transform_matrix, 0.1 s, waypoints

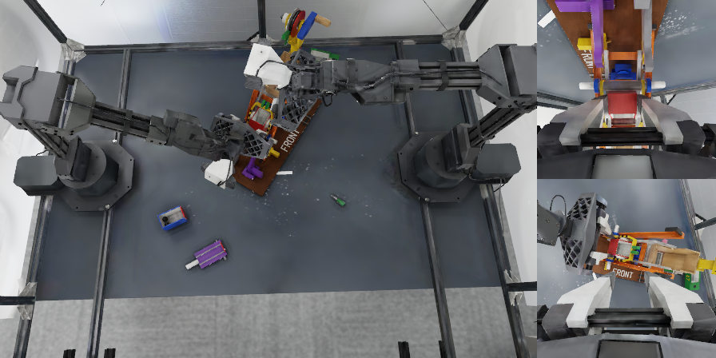R 78 -38 282, 33 39 -86, 93 -30 22, 39. L 83 26 124, 54 -33 -77, 53 85 0, 40. Camera -319 -13 968, 30 1 -95, -2 -100 -1
right matrix: 0.176 0.929 0.326 0.078 0.871 -0.301 0.388 -0.038 0.459 0.216 -0.862 0.282; gripper: 0.039
left matrix: -0.656 0.526 0.542 0.083 0.409 0.851 -0.331 0.026 -0.635 0.004 -0.773 0.124; gripper: 0.040

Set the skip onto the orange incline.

right matrix: 0.484 0.799 0.356 0.090 0.756 -0.587 0.289 -0.022 0.440 0.129 -0.888 0.283; gripper: 0.040
left matrix: -0.651 0.531 0.543 0.083 0.414 0.848 -0.332 0.027 -0.637 0.009 -0.771 0.125; gripper: 0.000
